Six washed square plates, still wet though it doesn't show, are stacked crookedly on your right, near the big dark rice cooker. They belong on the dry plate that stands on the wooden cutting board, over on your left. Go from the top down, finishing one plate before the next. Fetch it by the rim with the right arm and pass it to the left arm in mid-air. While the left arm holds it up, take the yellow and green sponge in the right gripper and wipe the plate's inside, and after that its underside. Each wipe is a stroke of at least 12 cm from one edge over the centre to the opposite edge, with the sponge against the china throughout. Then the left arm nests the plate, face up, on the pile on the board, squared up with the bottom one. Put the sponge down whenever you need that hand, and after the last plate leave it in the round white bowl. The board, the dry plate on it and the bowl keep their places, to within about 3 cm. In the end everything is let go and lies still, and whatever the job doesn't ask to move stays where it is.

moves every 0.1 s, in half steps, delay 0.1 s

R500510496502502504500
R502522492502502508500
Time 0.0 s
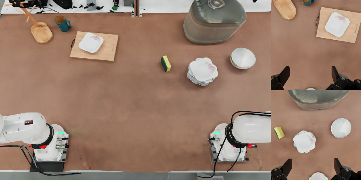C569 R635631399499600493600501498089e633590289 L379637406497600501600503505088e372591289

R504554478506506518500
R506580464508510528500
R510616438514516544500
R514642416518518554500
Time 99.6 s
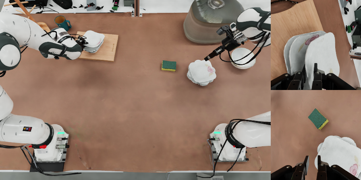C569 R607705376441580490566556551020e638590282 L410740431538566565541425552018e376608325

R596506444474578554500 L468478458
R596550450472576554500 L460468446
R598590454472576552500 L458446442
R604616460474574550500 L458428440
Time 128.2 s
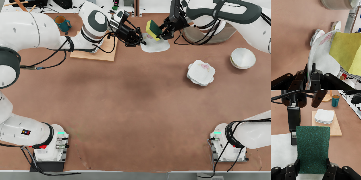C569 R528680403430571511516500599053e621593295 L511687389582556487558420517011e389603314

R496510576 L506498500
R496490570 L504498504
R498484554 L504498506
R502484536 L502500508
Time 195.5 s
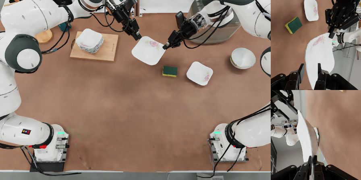C569 R536684381421535450536593509007e620602316 L502679393560559446543419459032e391621334

R508484496 L490498498
R506490496 L492500498
R504494494 L494500498
R500498494
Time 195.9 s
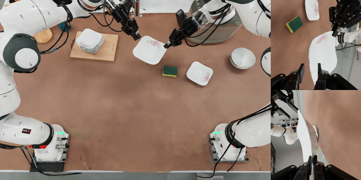C569 R538683381422536449538592508007e620601315 L501679393560559446543419460032e390621334

R498500494
R498502494
R500504494
R502504496
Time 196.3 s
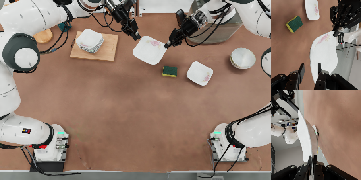C569 R537682381422537449538592509007e620601315 L501679392560559446543419461032e390620334

R502504498
hold
hold
hold
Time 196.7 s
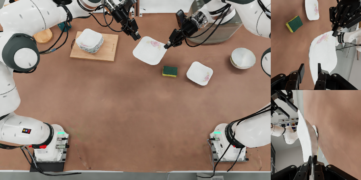C569 R538683380422537449538592508007e620601315 L501679392560559446544419460032e390620334

hold
hold
hold
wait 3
L504506496498498500500
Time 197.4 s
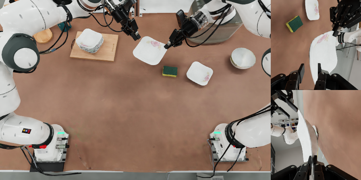C569 R538683381422537449538592508007e620601314 L501679392560559446544419460032e390620334

L510512488
L524528472498494498500
L536538456498492498500
L546538448498494496500
L550532444496496494500
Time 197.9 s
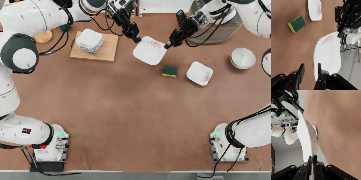C569 R538683381422537449538592508007e620601314 L503686389560561448547420462032e390619333

L542518458496498492500
L532506472496498492500
L522494486498498492500
L518486492498498490500
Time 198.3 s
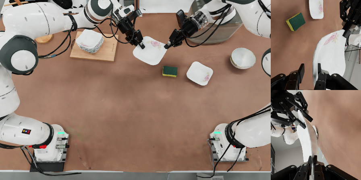C569 R538683381422537449538592508007e620601314 L507690384560561448548421462032e391618331

L516484494498500490500
L516484492498500490500
L516484494498500490467
L516486494496500490467
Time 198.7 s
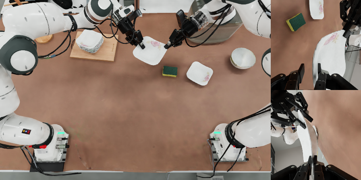C569 R538683381422537449538592509007e620601314 L507690384561560448547420462032e391617331

L514488494498500492468
L508494496498500496483
L506496498500500498489
R500496500 L506496498500500498489
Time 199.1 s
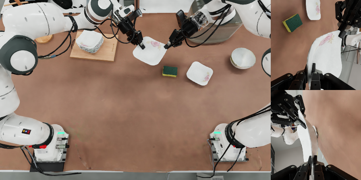C569 R538683381422537450538592509007e620601314 L508689384562559448545419463010e391617331

R500496500 L506496498500500498489
R500496500 L506496498
R500496500 L506496498
L504496498
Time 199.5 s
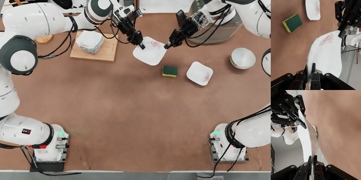C569 R538683381422537450538592509007e620601314 L508689384562558448545419463010e391617331

L504496500
R498498500500500500523 L504496500
R498500500500500500523 L504498500
R498500500500500500523
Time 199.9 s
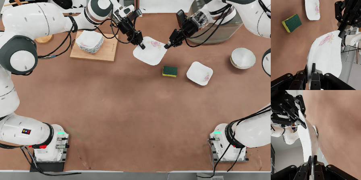C569 R537682381422537450538592509018e620601314 L509688383563558448544418463010e391617331

R500504500500500498512
R504504502 L492502506
R504506502 L490502508
R504506502 L490502508
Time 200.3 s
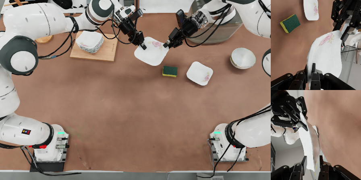C569 R537682380422536449537592509030e620601314 L510688383563558448544418463010e391617330

R504506502 L492500504
R504506502 L494498502
R504506502 L496498500
R504506502 L496498500
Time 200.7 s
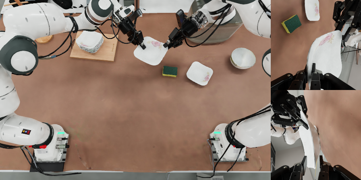C569 R537682380422537450538592509030e620601314 L509688384563558448545419463010e391617330

R510502506
R514500508
R530498516502498496500 L490498502502496498490
R544496524506494496500 L480498506504490496490
R564510528518484488540 L458496518512476492490
R576524530530472482540 L438496526520460486490
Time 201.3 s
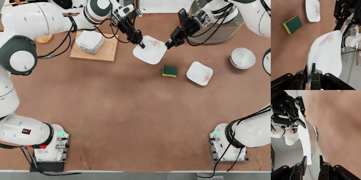C569 R542682383423540451540591511031e621601314 L508688386566558452545418463010e389614328

R580558528546458474540 L418498528526452484490
R578586524558446468540 L402502522528448488490
R566614518568438460533 L410508508524456494490
R554630514576434456521 L428510498518466498490
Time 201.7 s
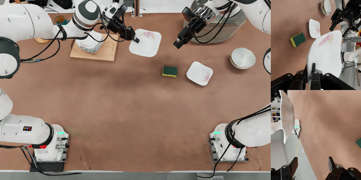C569 R556693386442564450547577544080e621601314 L497686394581554476545418464010e383605319

R536634502578430454508 L456508492512480500490
R528632486580428454500 L480506492508488500490
R522628468578430458500 L494504496504492500490
R520622456574432460500 L500502500502494498490
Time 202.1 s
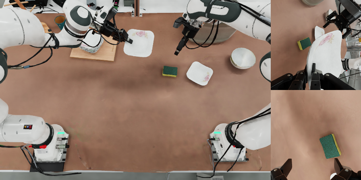C569 R560715389476592469540538583089e616599310 L492687392581556485548420464010e380599311

R520614454562442466500
R520610458552450472500
R518594470536466480500
R514580480522478486500
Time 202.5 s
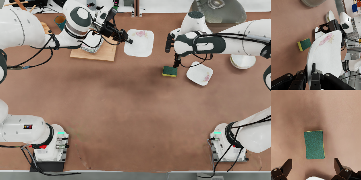C569 R562733384496600495518506598089e613598304 L492687393582555486548420465010e380599311

R510554492512488492500
R504540502506494494500
R498526506504498496500
R496518508
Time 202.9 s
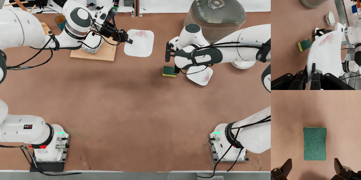C569 R563739382499600499514502599089e612598304 L492687393582555487548420465010e380599310

R496512506
R496510506
R498510506
R498510504
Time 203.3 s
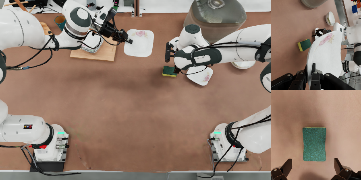C569 R563740382499600499514501599089e612598305 L492687393582555487548420465010e380599310

R496510504
R496508502
R494504502
R494500502
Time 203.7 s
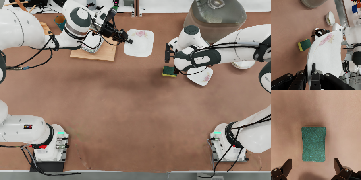C569 R563741382500600500514500599089e611599306 L492687393582555487548420465010e380599310

R496498504
R496496504
R498498504
hold
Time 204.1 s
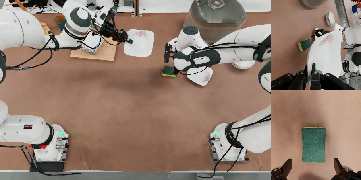C569 R563741383500600500514500599089e611599306 L492687393582555487548420465010e380599310

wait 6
R502510498
R502522498
R500548498500502500500
R500572498500504500500
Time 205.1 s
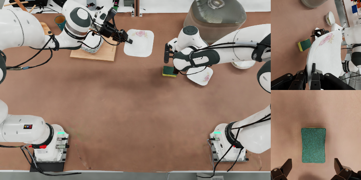C569 R563743382501600499514501599089e610600308 L492687393582555487548420465010e380599310

R496582500
R496582500
R496562502
R494540506
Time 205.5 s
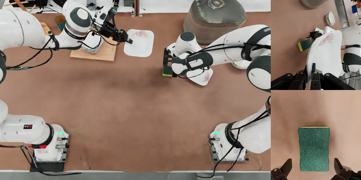C569 R563755381502600499515501599089e606604312 L492687393582555487548420465010e380599310

R494518508
R494502508
R496496506
R496496504
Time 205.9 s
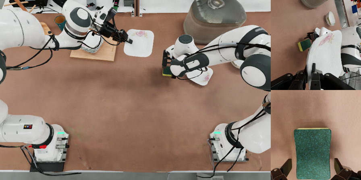C569 R563758382502600499515501599089e604606315 L492687393582555487548420465010e380599310

R498496502502502504460
R498498502502502504460
R500498500502502502460
R502498498500502502460
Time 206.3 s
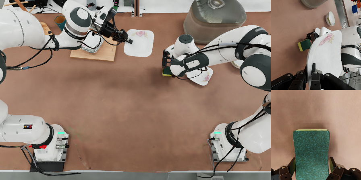C569 R562758383501600500515500599064e604606315 L492687393582555487548420465010e380599310

R502500496500502502460
R502500496500502502460
R502500496500502502460
R504500494500502502460
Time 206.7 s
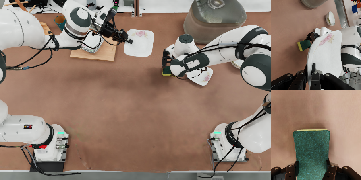C569 R562757383500600500516500599054e605606315 L492687393582555487548420465010e380599310

R502500494
R502498494
R500498494
R500496494
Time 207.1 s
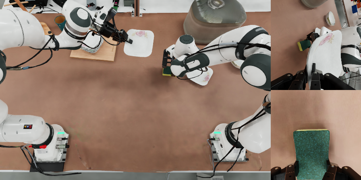C569 R563758383500600500516500599054e605606315 L492687393582555487548420465010e380599310

R500486496
R500474496
R496442492500498508490
R494410486502498514490
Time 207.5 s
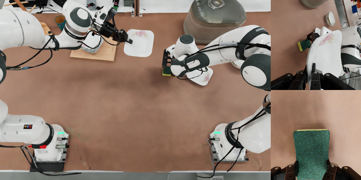C569 R562757383499600500518500598054e607604313 L492687393582555487548420465010e380599310

R486360474506496534490
R484322462508494552490
R484308450512494562490
R496340454514494550490
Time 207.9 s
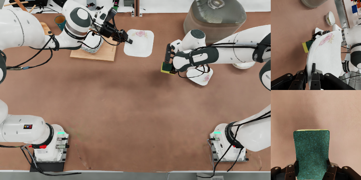C569 R556737380474597502519503598054e615597302 L492687393582555487548420465010e380599310

R492342444516494554490
R488384450512494542490
R474360444512492544490
R462328438512492548490
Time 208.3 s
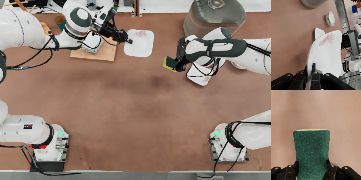C569 R555719374454588508519501598054e624590284 L492687393582555487548420465010e380599310

R450294430510492544490 L512500498
R446272422510492538490 L522500496
R434284426508494530490 L550500492
R424308430506496524490 L576502488
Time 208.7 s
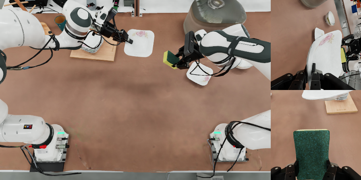C569 R547689366435576511517500598054e633590263 L493687392583555486547419464010e381600311

R418360446502496514490 L596502488
R416404462500496508490 L604504488
R426444484 L586506494
R434466500 L564506498
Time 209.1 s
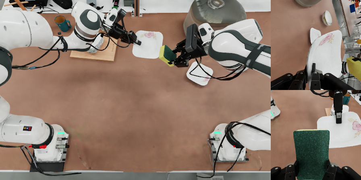C569 R537673358431571513518499598054e639592251 L507686389583553486546419464010e384602314

R452478510 L534508506
R462484516 L514506508502498506490
R468486516 L504506508502498506490
R472484516 L502506506502498508490
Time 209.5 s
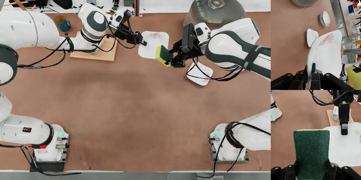C569 R535672358431571512517500599054e638592251 L512686389584552486545418465010e386603316

R472482514 L500506504502498508490
R472482512 L500508504502500508490
R476484512 L502506502502500506490
R484492510 L504504500
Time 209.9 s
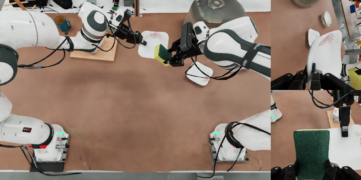C569 R532670358430571512517500599054e637592253 L511687389583555486547419465010e386603316

R496498508 L504502500
R504502504
R508502500
R506500496
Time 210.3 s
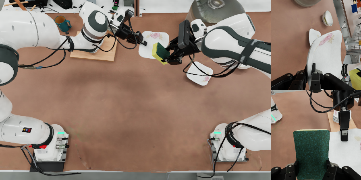C569 R531670360430571511516501599054e637591256 L512687389582555486548420465010e387604316

R504498494
R504498494
R504498494
R504496496
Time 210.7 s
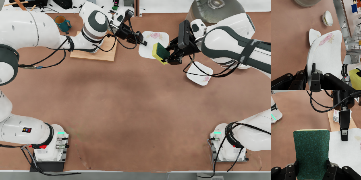C569 R531670360430571511516500599054e636591257 L512687389582555486548420465010e387604316

R504496496
R504496496
R504496496
R490502502
R478508510
R452520524
R426530538
R414546546
R410558550
R424560544
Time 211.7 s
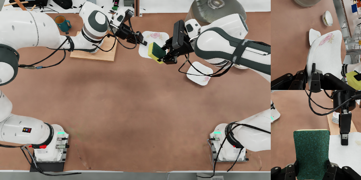C569 R524673363432572512516498599054e633590262 L512687389582555486548420465010e387604316

R440554538
R456548528498500506490
R468542520500498506490
R476530512502498506490
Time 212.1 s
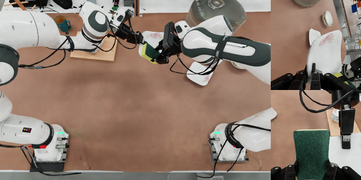C569 R519679366432573511517500599054e628589270 L512687390582555486548420464010e387604316

R480522508
R484520514 L500496498
R488520522 L500496498
R494520538 L500496498
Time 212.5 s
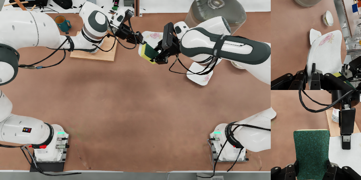C569 R518680367432572512516500599054e627589272 L512688390582556486548420464010e387604316

R500520554 L500496498498498500490
R508520574 L500496498490492500490
R514520586 L500496498482488502490
R518526600 L500496498472480504490
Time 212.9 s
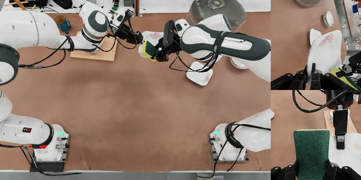C569 R520679373431571513518499598054e626589275 L512688390582556487550419469010e387604316

R522534612 L500496498466476504490
R519540620 L502496496460474506490
R515542622 L502494494458472506490
R503530618498494500490 L502494494460474506490
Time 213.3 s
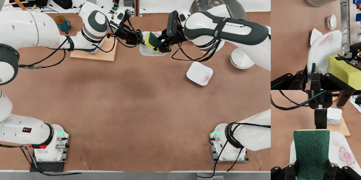C569 R524680387431571514519499598054e624590283 L511688390582556487555417492010e387604316

R493516616498494500490 L502496496460474506490
R490518606500494500490 L502496494466478504490
R488522596498494502490 L502496494474482504490
R488524584 L502496492484490502490
